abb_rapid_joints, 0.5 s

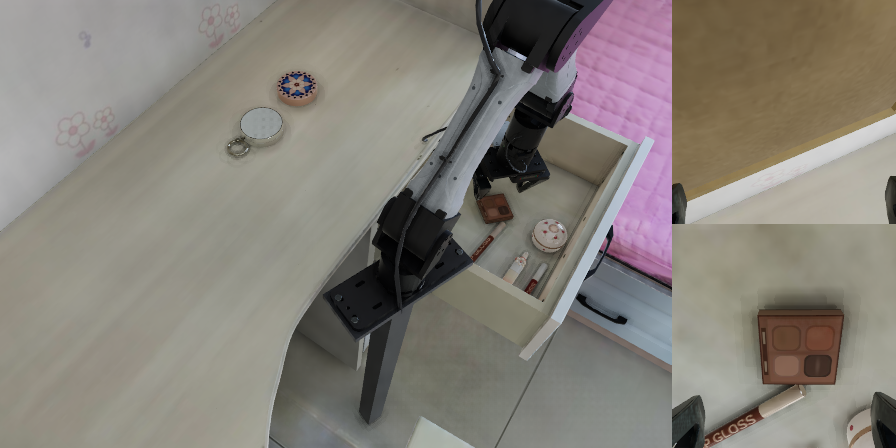R joints -75 129 61 -24 0 -53, 84 -624 107, 0 4 -100, -37 -93 -3, 82. L joints -23 53 66 -48 -20 -12, 278 250 545, 85 0 -53, -1 -100 -1, 98. Camera -240 -36 946, 44 -30 -85, -56 -83 0
T_ROB_R: MoveAbsJ [-75.2,129.2,61.2,-24.0,-0.4,-53.2], vmax, fine, tool0;
T_ROB_R: g_MoveTo 82.3;
T_ROB_L: MoveAbsJ [-23.4,53.2,66.5,-47.6,-19.7,-12.1], vmax, fine, tool0;
T_ROB_L: g_MoveTo 98.2;

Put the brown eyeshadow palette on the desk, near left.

T_ROB_R: MoveAbsJ [-75.9,131.4,62.7,-22.1,0.0,-54.6], vmax, fine, tool0;
T_ROB_R: g_MoveTo 81.8;
